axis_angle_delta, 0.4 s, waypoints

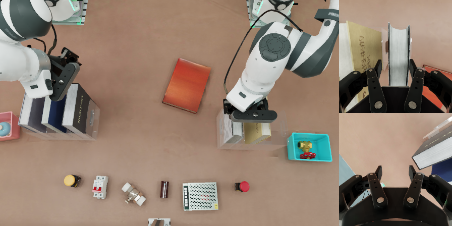R 472 -299 281, -39 19 -90, 72 -55 -43, 59. L 605 275 220, 16 2 -99, -2 -100 -3, 56. Camera 868 37 1045, -31 -1 -95, -2 100 0

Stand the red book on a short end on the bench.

right position: -7.1 12.3 -6.4; rotation: 0.09 0.28 -0.96 16.7; gripper: 6.0
left position: -10.7 -1.7 2.8; rotation: -0.54 0.30 -0.79 15.8; gripper: 5.6
